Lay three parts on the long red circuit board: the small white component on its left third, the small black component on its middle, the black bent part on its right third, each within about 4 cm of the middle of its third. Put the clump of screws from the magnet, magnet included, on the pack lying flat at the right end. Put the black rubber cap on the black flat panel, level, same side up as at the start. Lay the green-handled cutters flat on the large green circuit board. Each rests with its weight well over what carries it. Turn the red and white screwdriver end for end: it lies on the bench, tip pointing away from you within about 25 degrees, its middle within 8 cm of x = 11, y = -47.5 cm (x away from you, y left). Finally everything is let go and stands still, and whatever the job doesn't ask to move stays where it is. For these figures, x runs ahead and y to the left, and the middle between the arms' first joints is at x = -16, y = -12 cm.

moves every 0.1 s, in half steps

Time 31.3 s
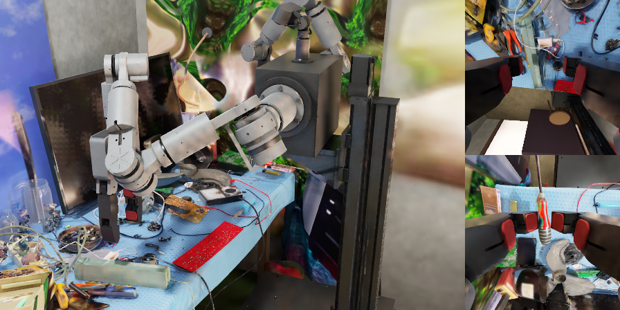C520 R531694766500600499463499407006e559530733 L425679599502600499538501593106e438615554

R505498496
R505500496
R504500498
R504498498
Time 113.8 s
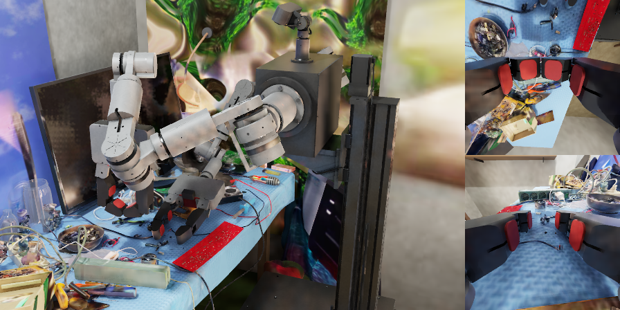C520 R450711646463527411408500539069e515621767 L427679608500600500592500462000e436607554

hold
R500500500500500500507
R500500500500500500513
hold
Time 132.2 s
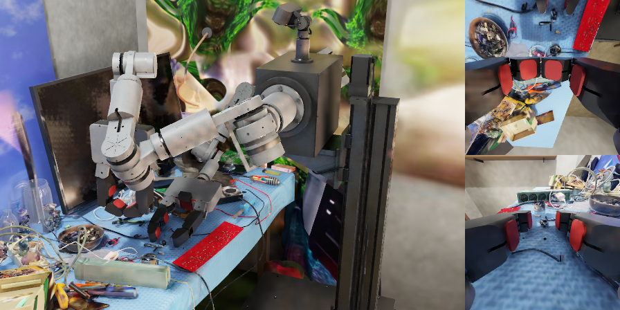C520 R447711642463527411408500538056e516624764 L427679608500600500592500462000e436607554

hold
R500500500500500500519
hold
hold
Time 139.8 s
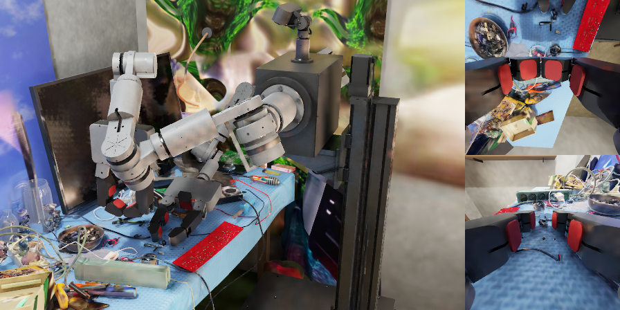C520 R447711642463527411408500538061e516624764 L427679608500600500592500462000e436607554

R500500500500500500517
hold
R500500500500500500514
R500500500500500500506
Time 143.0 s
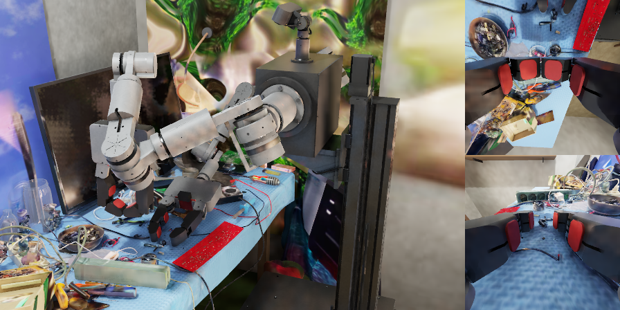C520 R447711642463527411408500539054e516624764 L427679608500600500592500462000e436607554

R500500500500500500508
R500500500500500500518
hold
R500500500500500500511
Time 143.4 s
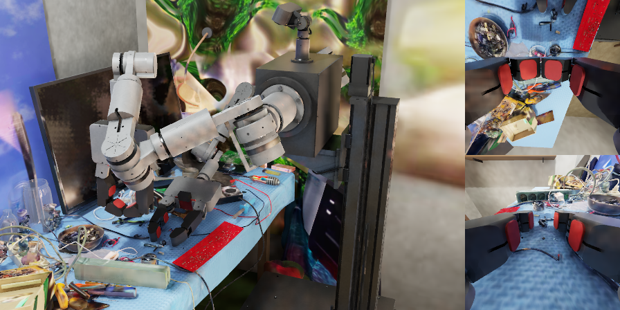C520 R447711642463527411408500539065e516624764 L427679608500600500592500462000e436607554

R500500500500500500510
hold
R500500500500500500514
hold
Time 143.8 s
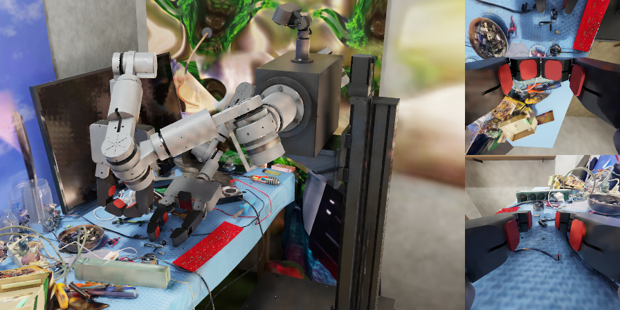C520 R446711642463527411408500539069e516624764 L427679608500600500592500462000e436607554

hold
R500500500500500500519
hold
R500500500500500500505
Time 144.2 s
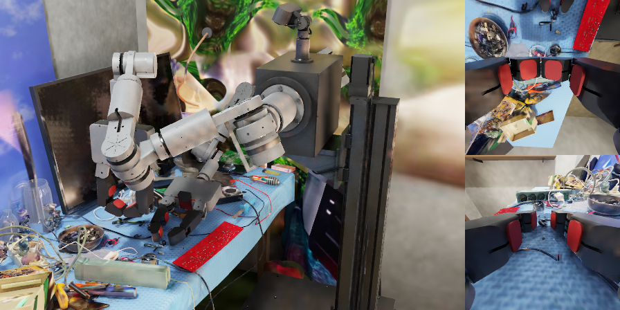C520 R446711642463527411408500539057e516624764 L427679608500600500592500462000e436607554

R500500500500500500521
hold
R500500500500500500512
R500500500500500500510
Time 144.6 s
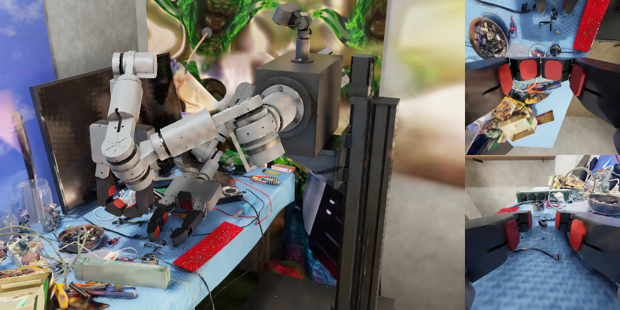C520 R446711642463527411408500539056e515624764 L427679608500600500592500462000e436607554

hold
R500500500502500499517
hold
R500500500500500500507e503506497
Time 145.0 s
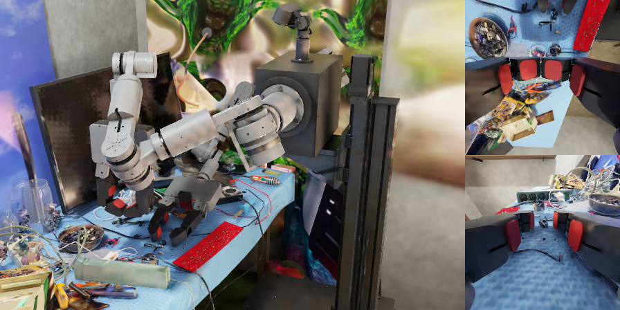C520 R447711642463527411408500538058e515623764 L427679608500600500592500462000e436607554

R500500500500500500512e503508497
hold
R502500499500500500517e502508495
Re502508495
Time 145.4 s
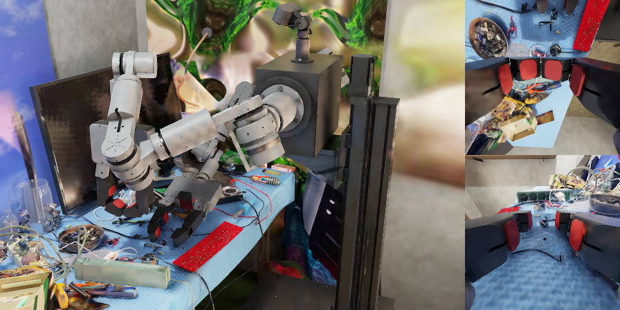C520 R447711642463528411408500538054e515623764 L427679608500600500592500462000e436607554

hold
R500500500500500500518
hold
R500500500500500500508
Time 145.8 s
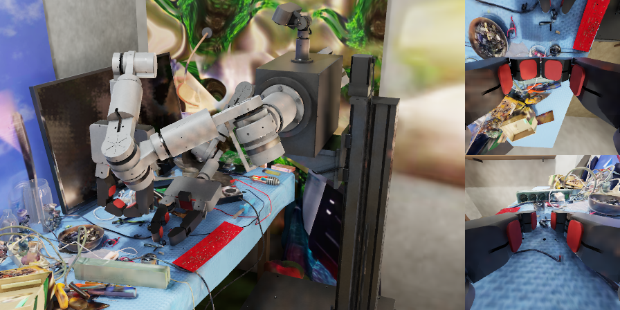C520 R447711642463527411408500539044e515623764 L427679608500600500592500462000e436607554

R500500500500500500521
hold
R499500498500500500460
R498502494500500500460
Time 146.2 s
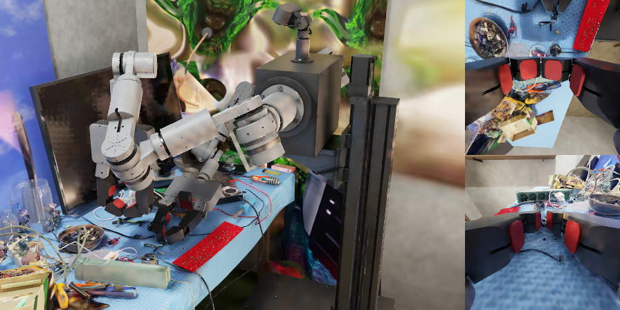C520 R447711642463527411408500539023e515623764 L427679608500600500592500462000e436607554

R498504496500500500483
hold
R500504500
hold
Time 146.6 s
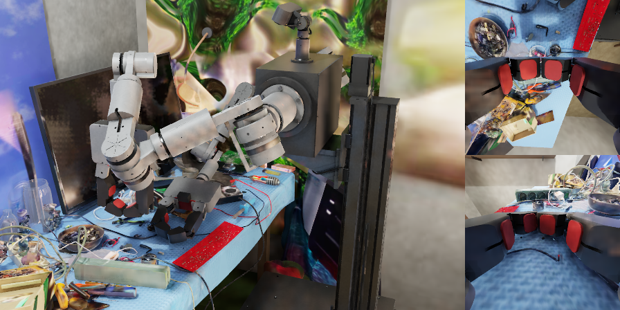C520 R446712642463528412408499539001e515624764 L427679608500600500592500462000e436607554

R500502500
R502502499
hold
hold
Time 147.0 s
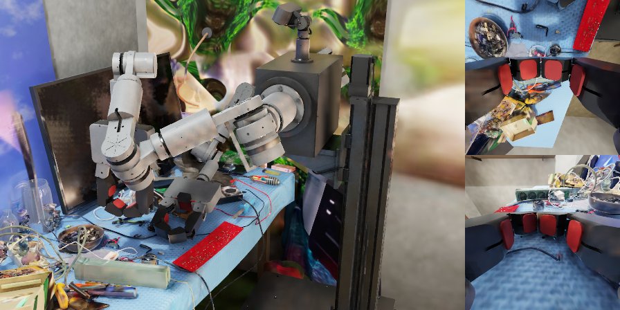C520 R446712642463528411408500539001e516624763 L427679608500600500592500462000e436607554

R500498500
R500496500
R500492500
R500488500
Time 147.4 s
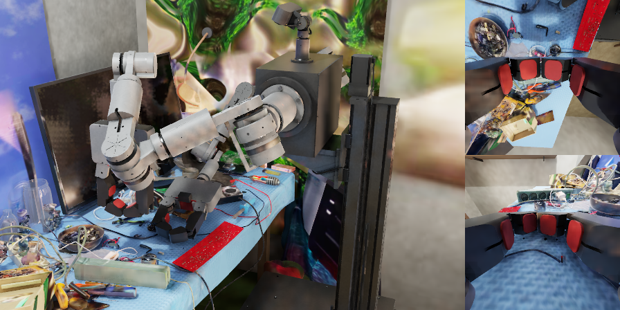C520 R447711641463528411408500538001e515623764 L427679608500600500592500462000e436607554

R500480500
R498472501e496484521
R498478501e499488518
R499480503
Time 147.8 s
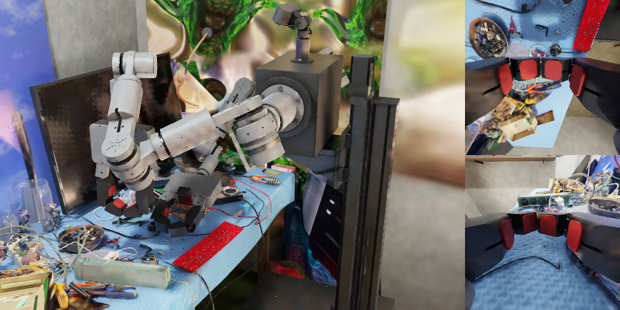C520 R447706641463528411408500538001e515620767 L427679608500600500592500462000e436607554

R498476501
R498480501
R498490501
hold
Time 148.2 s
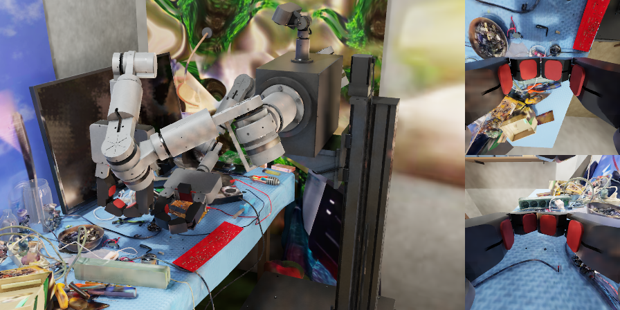C520 R447703641463528411408500538001e514617769 L427679608500600500592500462000e436607554

hold
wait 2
R506498510500502500540
R512494519500502500540
R511494526500502500540
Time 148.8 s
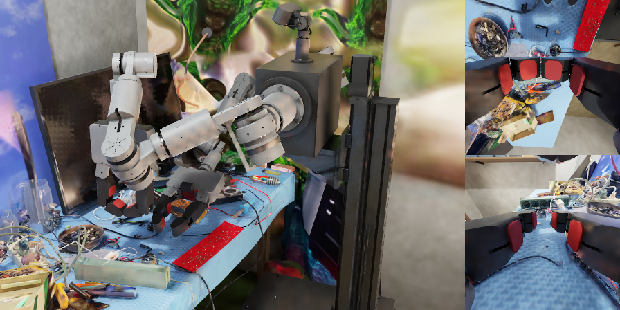C520 R449702643463528411408500539038e514616772 L427679608500600500592500462000e436607554

R511492526500504500540
R512492525500504500540
R510494524500502500533
R508494525500502500540 L502504504500494500500
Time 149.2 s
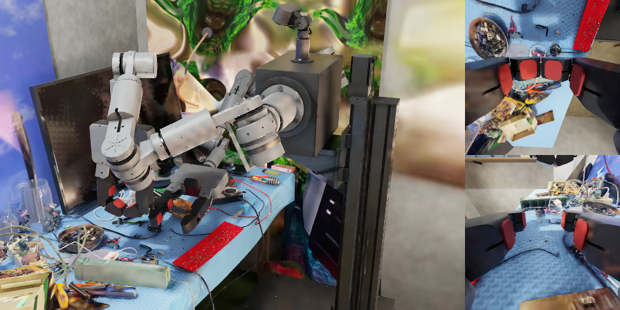C520 R451701648461528412409500541103e515614778 L427679608500600500593500462000e436607554

R512492523500504500512 L502506506500488500500
R512494525 L505506507502486499500
R512494525500502500508 L505506507500488500500
R511492526 L505508507500488500500
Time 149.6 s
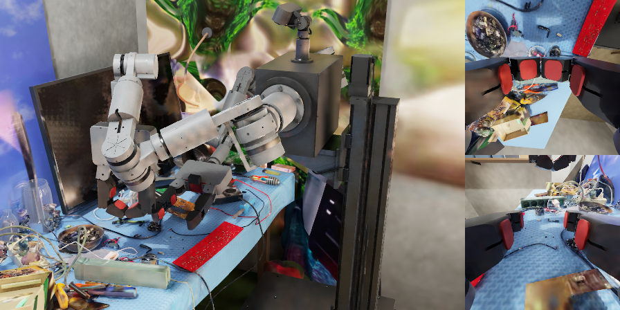C520 R454700653459528413409499542106e517612784 L428680609500600500596500471000e436608554

R511494521500504500500 L505506507500488500500
R511494521 L505506507500488500500
R512492523 L505506507500488500500
R512494525500504500500 L505508507500488500500
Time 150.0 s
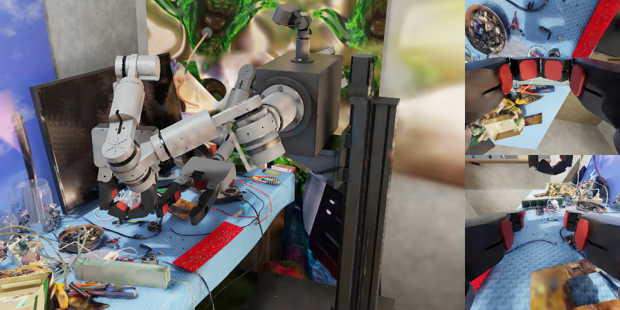C520 R456698658457527414410499544106e519611789 L429682611500600500598500480000e436608555

R511494528 L505508507500486500500
R511492526 L505506507500486500500
R511494521499502498500 L505506507500490500500
R506496510 L509512511500480500500
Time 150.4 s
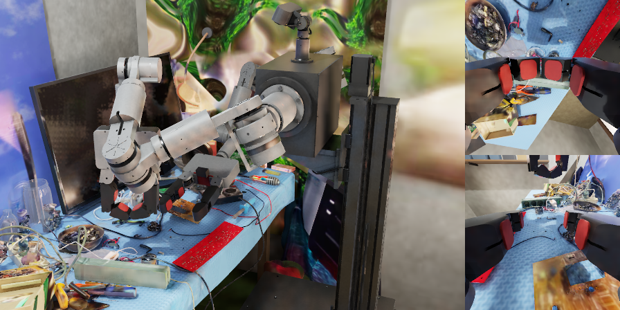C520 R459697662456528415411500546106e521610793 L430683612500600500600500490000e436609556

R502500504 L511516517500468500500
L509512511500478500500
L509512511500478500500
L511516517500470500500
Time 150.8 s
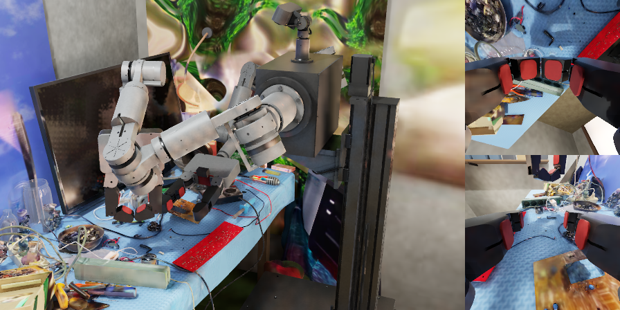C520 R459697663456528415411500546106e521610794 L432686615500600500599500510000e436611558

L510512513500478500500
L509510511500478500500
L511514515500470500500
L509512511500480500500
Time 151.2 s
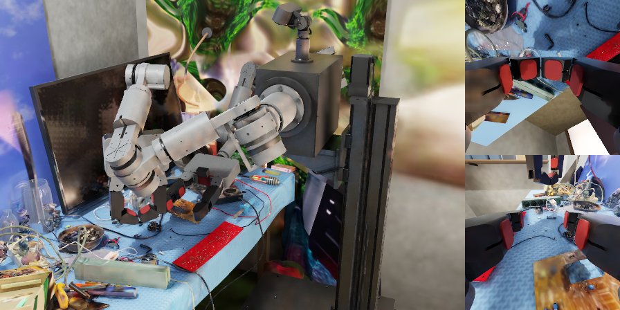C520 R459697663456528415411500546106e521610794 L434689618500600500596500529000e436613561

L509512511500478500500
L511516517500468500500
L510510513500478500500
L509510511500478500500e504520516
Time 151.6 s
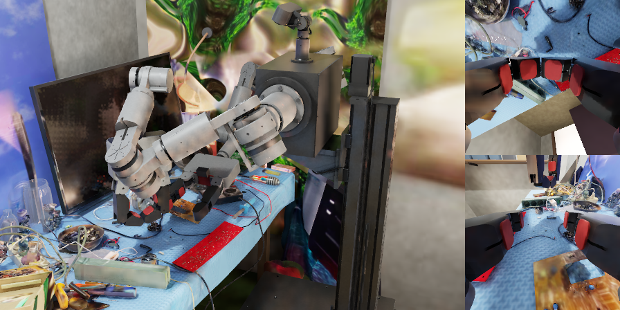C520 R459697663456528415411500546106e521610794 L436691621500600500589500545000e436615563

L511514515500470500500e504524520
L507510512500480500500
L507510512500480500500
L509512511500474500500
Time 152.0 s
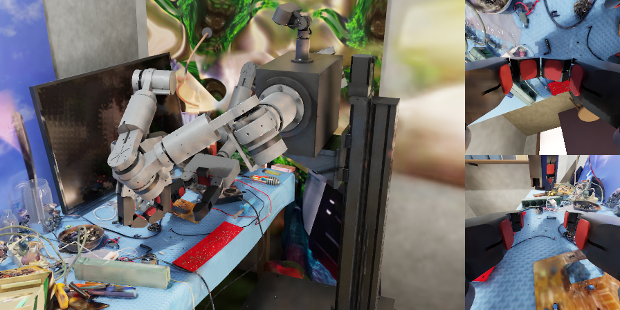C520 R459697663456528415411500546106e521610794 L437693624500600500581500558000e437618566

L509512511500478500500
L509510511500480500500
L509510511500480500500
L508508510500480500500
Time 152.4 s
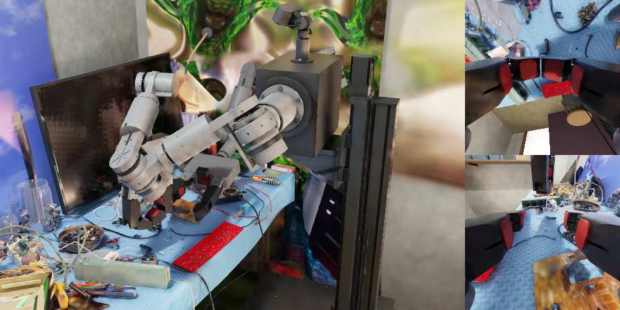C520 R459697663456528415411500546106e521610794 L439696626500600499569500572000e437620569

L506506509500484500500
L506508509500486500500
L505508507500486500500
L505506507500486500500
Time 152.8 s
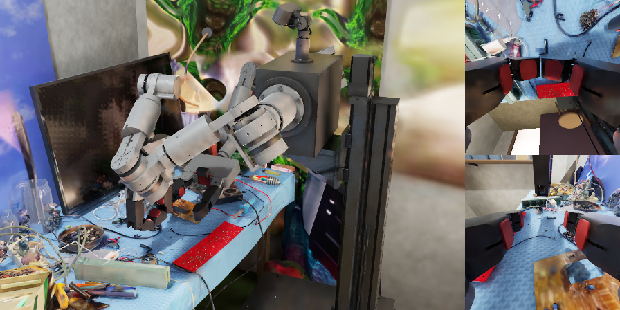C520 R459697663456528415411500546106e521610794 L440697627500600499561501579000e438621570

L505504507500488500500
L505504507500490500500
L504504505500490500500e506514509
L503504503500492500500e505514507
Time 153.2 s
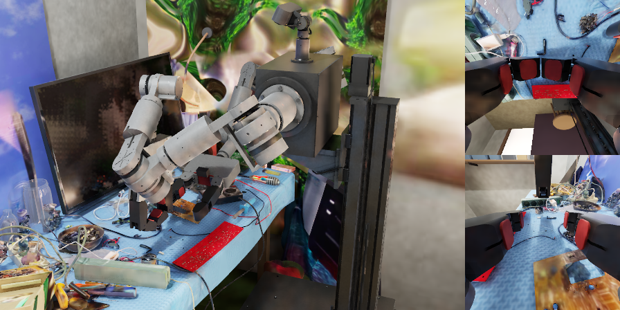C520 R459697663456528415411500546106e521610794 L441698629500600500555500583000e438623572

L503504503500494500500
L502504504500494500500
L502504504500494500500
L502502504500494500500
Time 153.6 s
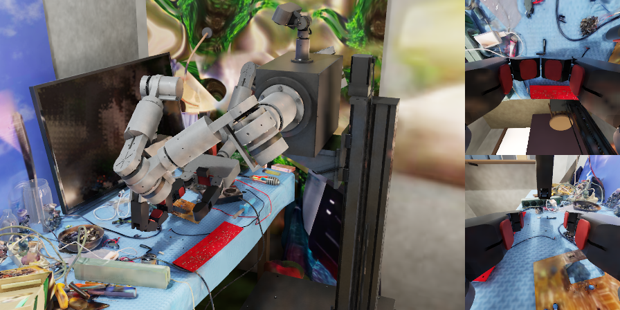C520 R459697663456528415411500546106e521610794 L442699630500600500551500586000e439624573

L503502503500494500500
L503502503500494500500
L503504503500494500500
L502504504500492500500
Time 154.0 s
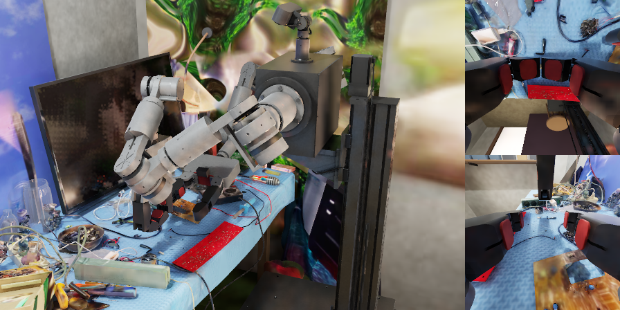C520 R459697663456528415411500546106e521610794 L442699630500600500547500588000e439624573

L502502504500492500500
L502502504
L503504503500494500500
L503504503500494500500
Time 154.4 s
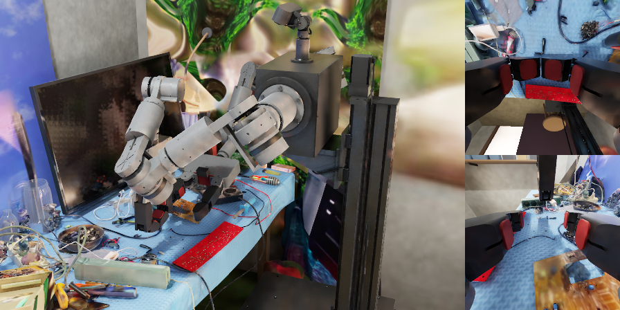C520 R459697663456528415411500546106e521610794 L443700631500600500543500590000e439625574

hold
hold
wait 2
L491508504
L483516507
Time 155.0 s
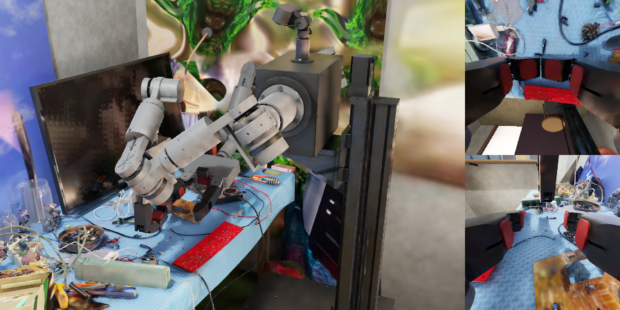C520 R459697663456528415411500546106e521610794 L442701631500600499542501591000e439625574

L480518508
L480518508500502500500
L484516509
L485518506e509524507
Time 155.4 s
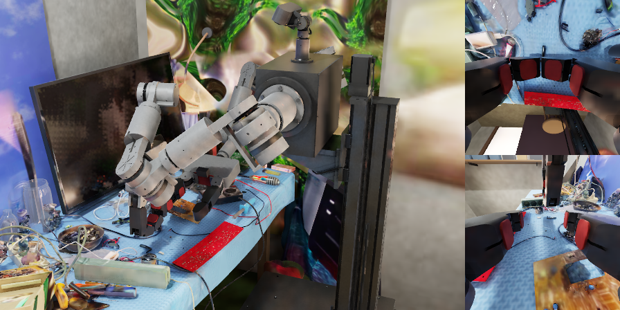C520 R459697663456528415411500546106e521610794 L438705633500600500542500591000e440627574

L483520507502502499500e512528508
L483520507
L483518507
L485516506500502500500
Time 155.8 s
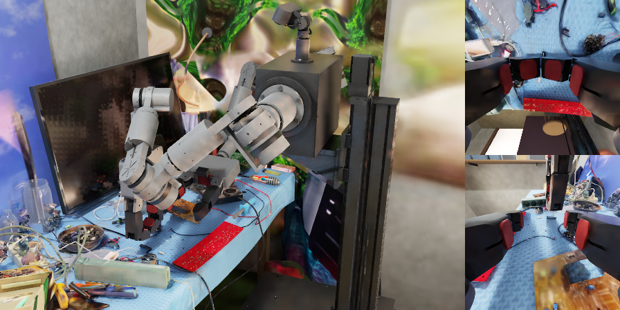C520 R459697663456528415411500546106e521610794 L434709634500600500543500590000e441630575

L493508505
L496510502e510518509
L494514502e512524508
L496516502
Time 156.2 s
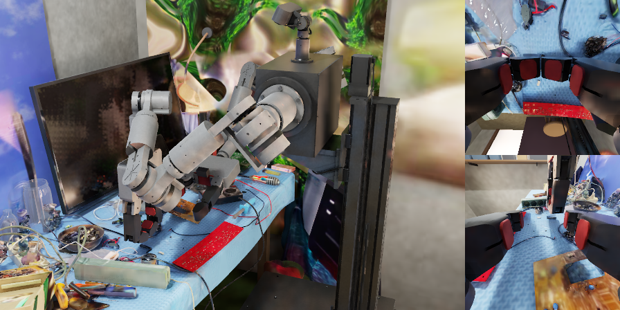C520 R459697663456528415411500546106e521610794 L433711635500600500544500590000e443633576

L496514502
L496512502
L498510501
L498510501
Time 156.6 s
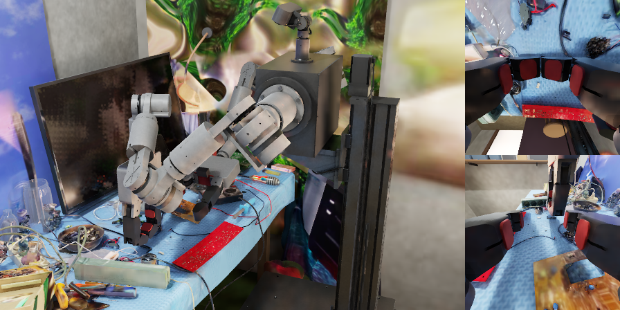C520 R459697663456528415411500546106e521610794 L433713636500600500544500590000e443634576

L500510500e509516505
L500508500e511518506
L500508500
L500508500
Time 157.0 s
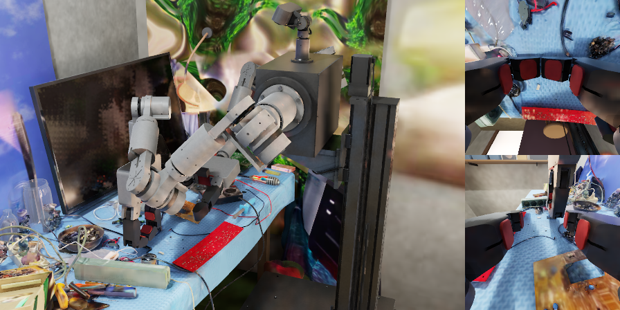C520 R459697663456528415411500546106e521610794 L433715635500600500544500590000e444637577

L500506500
L500506500
L500506500
L500506500
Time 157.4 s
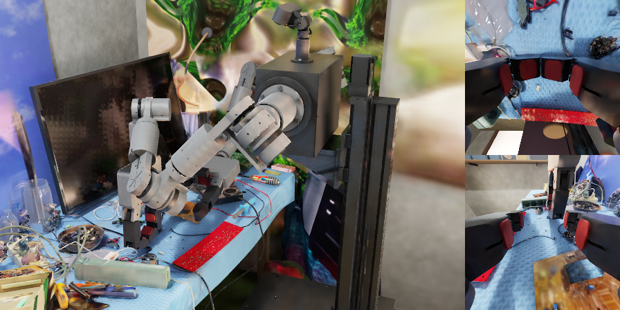C520 R459697663456528415411500546106e521610794 L433716636501600500544499590000e445637576

L500504500
L500504500e509512505
L500504500e509514505
L501506502
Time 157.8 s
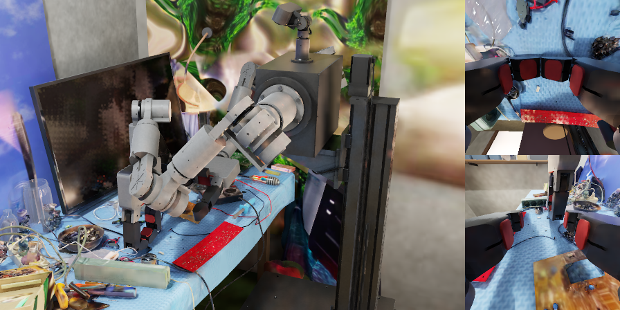C520 R459697663456528415411500546106e521610794 L433718636500600500544500590000e446639577

L500506500
L500504500
L500504500
L500504500
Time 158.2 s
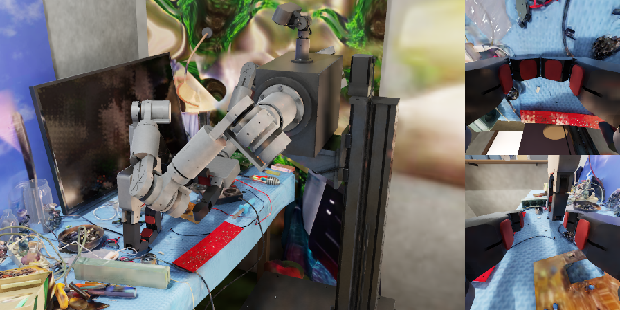C520 R459697663456528415411500546106e521610794 L433718635500600500544500590000e446639577

L500504500
hold
hold
hold
hold
L500502500
L500504500
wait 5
L500498500
L500498500500524500500
L500500500500546500500
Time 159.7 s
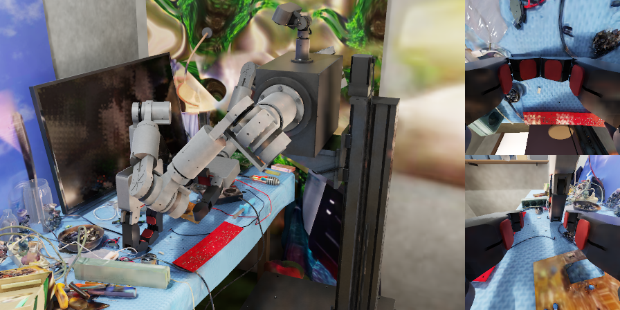C520 R459697663456528415411500546106e521610794 L433719636501600500550499586000e446639577

L500500500500554500500
L500500500500554500500
L500500500500552500500e499500498
L500500500500554500500e502502499
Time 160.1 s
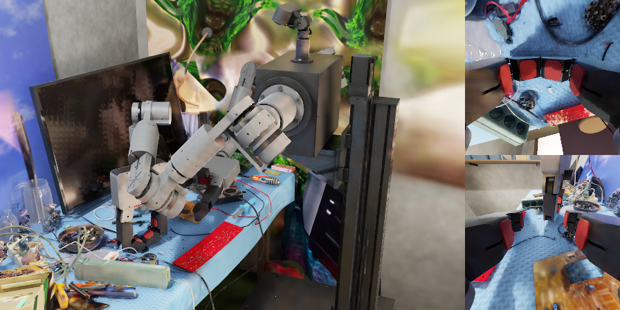C520 R459697663456528415411500546106e521610794 L433719635500600500583500556000e444637575

L502500499500554500500
L499500498500554500500
L500500500500554500500
L500500500500554500500e502502499
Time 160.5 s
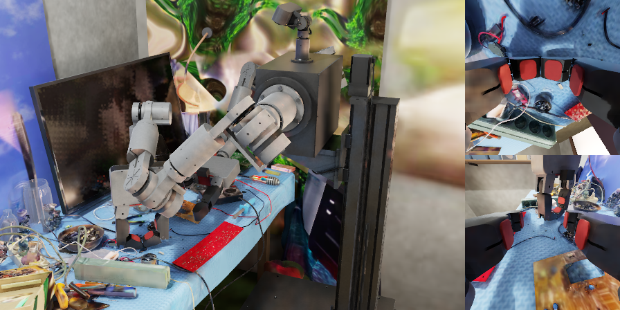C520 R459697663456528415411500546106e521610794 L433719635500600500598500518000e443635574

L500498500500552500500e503506501
L502500499500552500500
L500500500500554500500
L500500500500554500500
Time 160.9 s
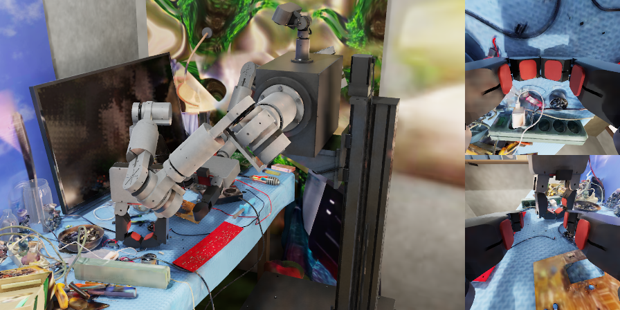C520 R459697663456528415411500546106e521610794 L433719635500600500598500478000e443635573

L500500500500554500500e503506501
L500500500500554500500e506512504
L502500499500554500500
L502500499500552500500
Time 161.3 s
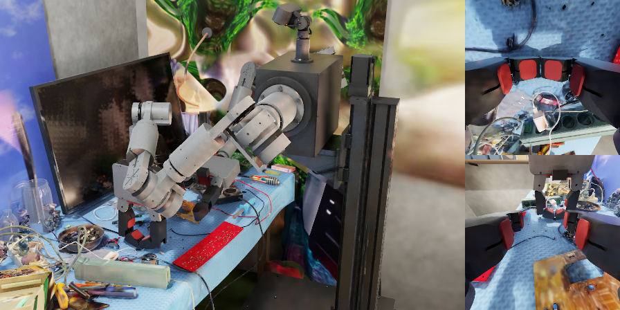C520 R459697663456528415411500546106e521610794 L432719635500600500581500442000e443635573

L500500500500554500500
L500500500500554500500e503506503
L500500500500530500500e507512506
L502500499500506500500
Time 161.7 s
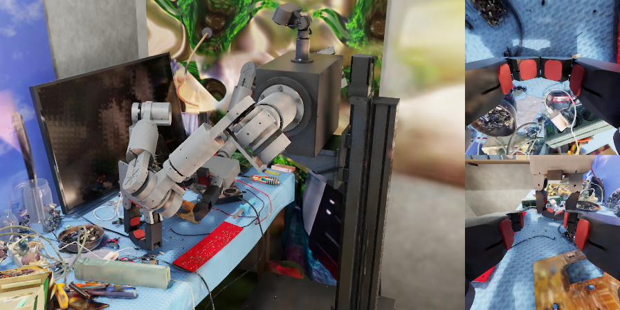C520 R459697663456528415411500546106e521610794 L432719635500600500561500421000e443635573

L500492500
L500484500
L502478499
L500472500e502502516
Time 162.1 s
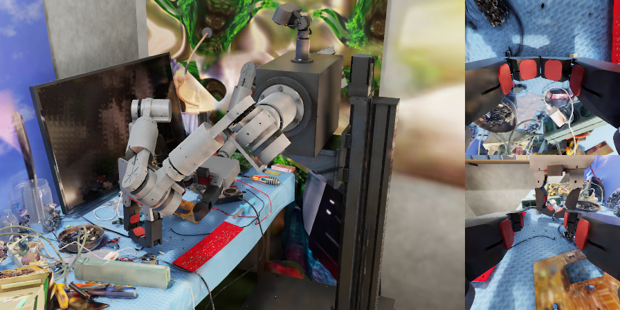C520 R459697663456528415411500546106e521610794 L432717634500600500561500421000e443634573

L500480500e505508517
L500480500
L499474498
L500472500
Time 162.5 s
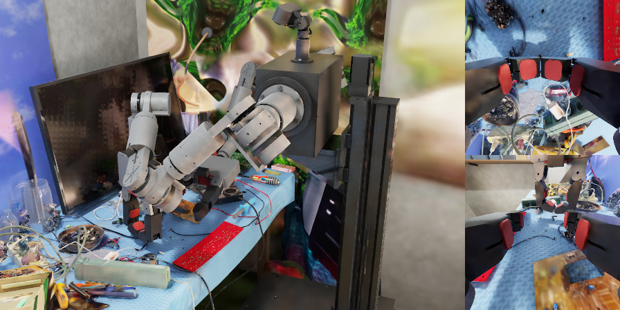C520 R459697663456528415411500546106e521610794 L432712634500600500561500421000e443634576

L500474500
L497476497
L494474496
L494472496
